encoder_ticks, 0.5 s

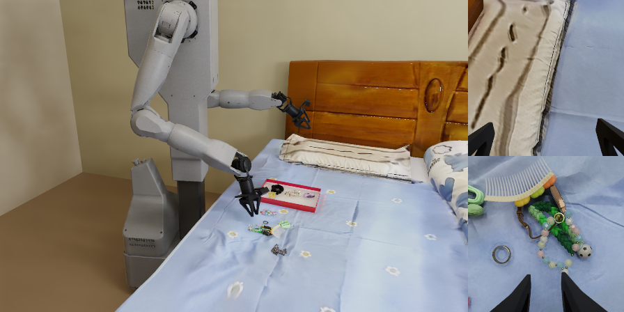R joints 20 -16 2 88 -59 -29 -44, 356 -373 73, 30 -26 -92, -64 -77 1, 27. L joints -5 9 0 -96 0 40 0, 597 287 286, 77 7 -63, -3 -99 -15, 89. Torso joints -239. Base. Camera 464 -1918 893, -12 93 -34, 99 12 0
2279,1871,2070,3044,1382,1719,1550,27,1986,2150,2043,952,2045,2505,2053,89,-239,0,0,2048

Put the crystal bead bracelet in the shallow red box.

2232,1891,2056,2950,1415,1733,1602,28,1986,2150,2043,952,2045,2505,2053,89,-239,0,0,2048
